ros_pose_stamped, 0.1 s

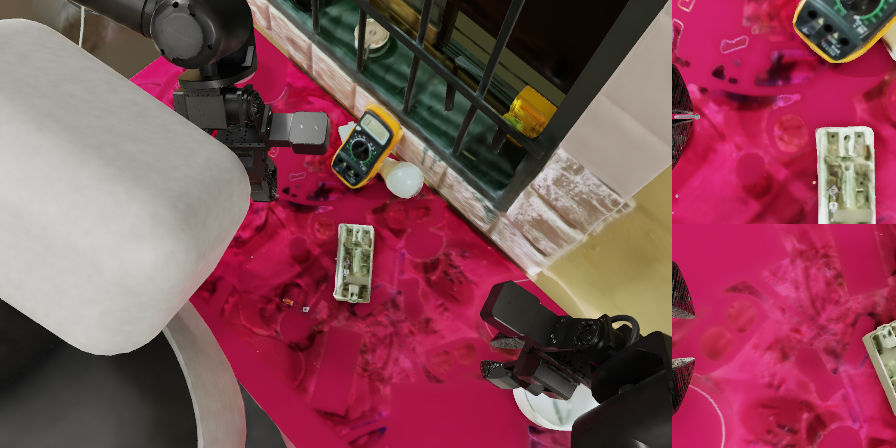R 357 -246 103, -8 30 -95, 96 28 1, 27. L 297 160 89, 10 -14 -98, -77 -64 1, 2. Camera 119 -177 939, 24 25 -94, 73 -69 0
right_pose: {position: {x: 0.3570, y: -0.2457, z: 0.1035}, orientation: {x: -0.590, y: -0.792, z: -0.097, w: 0.124}}
right_gripper: {position: 0.0275}
left_pose: {position: {x: 0.2972, y: 0.1605, z: 0.0889}, orientation: {x: 0.902, y: -0.423, z: 0.078, w: 0.042}}
left_gripper: {position: 0.0019}

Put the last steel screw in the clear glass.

right_pose: {position: {x: 0.3388, y: -0.2155, z: 0.0960}, orientation: {x: -0.584, y: -0.789, z: -0.113, w: 0.155}}
right_gripper: {position: 0.0282}
left_pose: {position: {x: 0.3134, y: 0.1909, z: 0.0944}, orientation: {x: 0.893, y: -0.438, z: 0.092, w: 0.047}}
left_gripper: {position: 0.0000}
